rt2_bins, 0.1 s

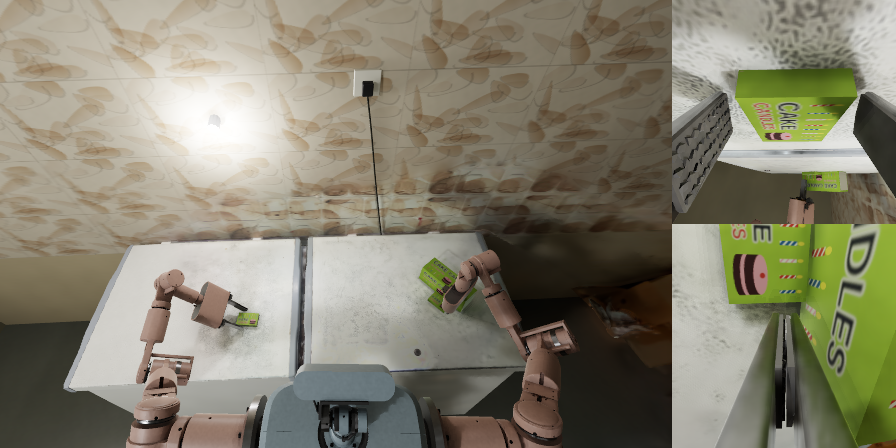R 516 -439 48, 15 -14 -98, 69 -70 20, 0. L 469 396 21, -2 -66 -75, 100 -4 1, 69. Camera -118 5 1244, 66 1 -75, 1 -100 -1

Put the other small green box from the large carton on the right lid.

0 128 128 127 128 128 128 255 129 129 130 128 128 129 37
